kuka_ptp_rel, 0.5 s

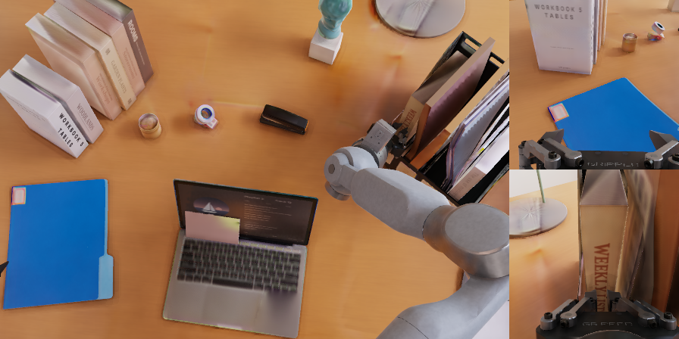R joints -153 -50 76 84 137 25 55, 665 -428 126, 64 -51 -57, -63 -78 0, 13. L joints 112 -69 -90 -114 -13 29 69, 291 452 152, 73 -32 -60, -38 -92 3, 102. Camera 58 -128 1302, 37 3 -93, 8 -100 0

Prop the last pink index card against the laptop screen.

R: PTP_REL {A1 -0.11, A2 0.00, A3 0.04, A4 -1.00, A5 0.21, A6 -0.60, A7 -0.69}
R: GRIP(12.3)
